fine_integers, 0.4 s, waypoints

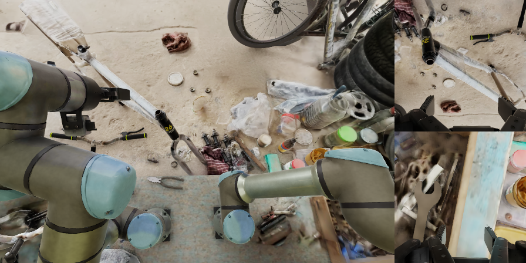R 112 -873 334, -3 17 -99, 98 20 0, 58. L 370 225 692, 49 -3 -87, 1 100 -3, 88. Camera 77 1 1135, 38 -4 -93, -4 -100 3
11211,-87313,33353,-19004,-23277,-1630,5781,36957,22496,69186,37,26275,-399,8759

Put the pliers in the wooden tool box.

26575,-72699,38865,-14773,-26029,-1249,5808,36974,22490,69295,38,26275,-397,8760
